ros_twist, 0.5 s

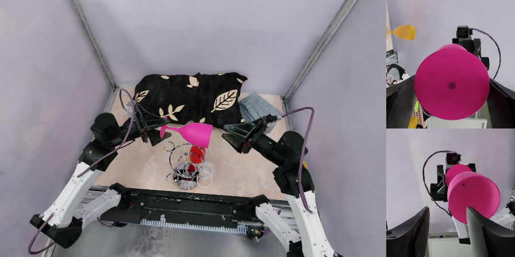R 168 -123 454, 62 79 -2, -3 1 -100, 44. L 186 88 422, 53 -85 -4, 0 -4 100, 77. Camera -179 -30 1000, 54 3 -84, 8 -100 1

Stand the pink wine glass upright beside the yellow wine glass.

right_twist: {linear: {x: 0.000, y: 0.003, z: 0.003}, angular: {x: 0.00, y: -0.03, z: 0.01}}
right_gripper: {position: 0.044}
left_twist: {linear: {x: 0.001, y: 0.000, z: 0.000}, angular: {x: 0.00, y: 0.00, z: 0.00}}
left_gripper: {position: 0.062}
